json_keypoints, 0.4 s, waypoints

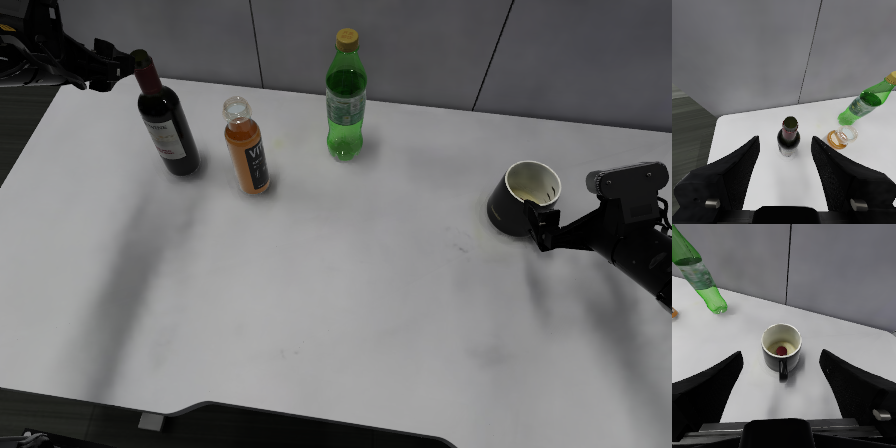R 419 -275 145, 79 32 -53, 38 -93 0, 98. L 450 335 272, 75 -13 -65, -17 -99 0, 65. Camera 21 -29 689, 50 8 -86, 16 -99 0
{"right": {"points": [324.8, -313.7, 207.7, 397.0, -220.5, 144.5, 441.7, -330.1, 144.5]}, "left": {"points": [359.8, 350.4, 349.6, 442.8, 293.2, 271.7, 457.0, 377.2, 271.9]}}

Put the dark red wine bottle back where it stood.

{"right": {"points": [324.8, -313.7, 207.7, 396.9, -220.1, 144.5, 441.8, -330.5, 144.6]}, "left": {"points": [349.9, 350.7, 352.8, 430.5, 292.7, 273.1, 445.5, 376.8, 272.7]}}
